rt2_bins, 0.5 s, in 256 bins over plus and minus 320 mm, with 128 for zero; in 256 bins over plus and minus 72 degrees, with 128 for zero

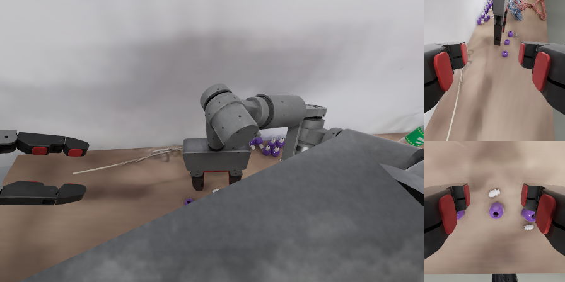R 373 -154 53, 0 -1 -100, -41 -91 1, 106. L 471 189 309, -13 -78 -61, -98 19 -4, 106. Base. Head -25 55. Camera 126 -28 778, 50 -22 -84, -42 -91 -1

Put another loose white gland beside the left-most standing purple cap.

0 127 128 129 128 128 128 1 128 128 128 128 128 128 1 128 128 128 128 128
